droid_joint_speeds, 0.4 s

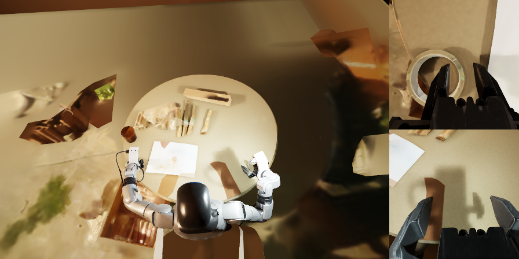R joints -1 -44 -42 -33 -6 79 83, 245 -282 199, 74 30 -60, 36 -93 -3, 84. L joints -42 64 -39 39 -61 39 -14, 368 329 47, 63 -1 -78, -2 -100 0, 33. Camera -131 2 1184, 52 -1 -85, -7 -100 -2

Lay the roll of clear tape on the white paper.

[0.00, 0.00, 0.00, 0.00, 0.00, 0.00, 0.00, 0.00, 0.00, 0.00, -0.01, 0.02, 0.01, -0.01, -0.03, 0.60]
